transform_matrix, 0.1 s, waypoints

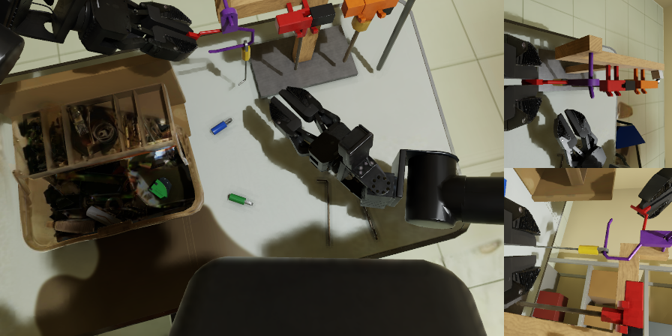R 436 -99 95, 88 46 -14, 47 -88 6, 11. L 516 48 238, 4 -74 -67, -100 -3 -3, 7. Camera 156 24 780, 23 -5 -97, -23 -97 0
right matrix: 0.095 0.466 0.879 0.436 0.119 -0.882 0.455 -0.099 0.988 0.062 -0.139 0.095; gripper: 0.011
left matrix: 0.000 -0.999 0.039 0.516 -0.670 -0.029 -0.742 0.048 0.742 -0.026 -0.670 0.238; gripper: 0.007

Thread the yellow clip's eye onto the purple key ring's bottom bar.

right matrix: 0.102 0.468 0.878 0.433 0.116 -0.882 0.457 -0.098 0.988 0.055 -0.145 0.095; gripper: 0.012
left matrix: -0.004 -0.999 0.044 0.515 -0.731 -0.027 -0.682 0.050 0.683 -0.035 -0.730 0.245; gripper: 0.000
